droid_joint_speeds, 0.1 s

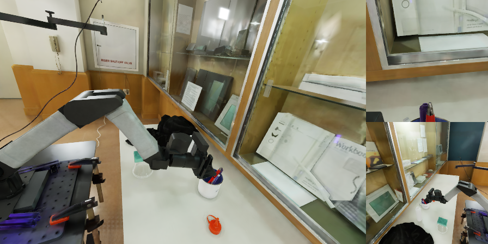R joints -11 142 86 45 -1 0, 633 -120 115, 97 -17 -20, -17 -99 1, 33. Camera 283 -463 527, 43 80 -41, 90 -42 13

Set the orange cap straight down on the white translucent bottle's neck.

[0.00, 0.00, 0.01, -0.01, 0.00, 0.00, 0.60]
